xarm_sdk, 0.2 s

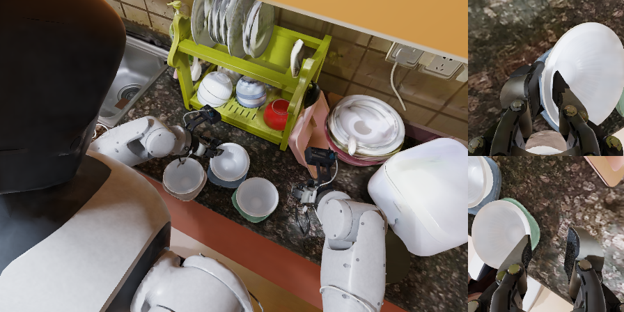R 384 -293 130, 46 49 -74, 48 -84 -26, 35. L 406 -13 67, 55 -41 -73, -33 -91 26, 8. Camera 10 -297 850, 44 25 -86, 50 -87 0
right.set_servo_cartesian([383.7, -293.1, 130.5, -160.8, -38.1, 17.6])
right.set_gripper_position(250)
left.set_servo_cartesian([406.2, -13.4, 67.3, 160.3, -39.6, -7.3])
left.set_gripper_position(55)

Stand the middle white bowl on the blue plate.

right.set_servo_cartesian([383.4, -293.0, 130.3, -160.9, -38.0, 17.8])
right.set_gripper_position(254)
left.set_servo_cartesian([402.7, -13.1, 54.5, 160.8, -38.7, -7.7])
left.set_gripper_position(8)
